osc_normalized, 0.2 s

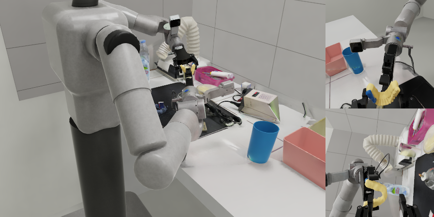R 366 -30 197, 57 82 1, 16 -9 -98, 45. L 383 10 222, -28 -93 -26, -93 33 -17, 52. Camera -266 -888 638, 45 75 -48, 86 -51 0

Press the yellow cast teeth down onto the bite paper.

[0.014, 0.024, 0.002, 0.000, 0.000, 0.000, -0.32, 0.000, 0.000, 0.000, 0.000, 0.000, 0.000, 0.67]
